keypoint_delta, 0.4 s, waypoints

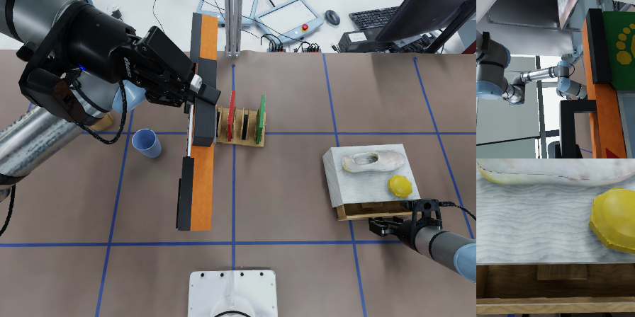R 468 758 79, -2 93 37, 100 0 5, 76. L -35 272 188, 90 30 -31, -28 95 10, 15. Camera 820, 2 94 35, 100 -2 0

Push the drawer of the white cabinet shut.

R498501533495500500504500500 L500500500504486498496515501
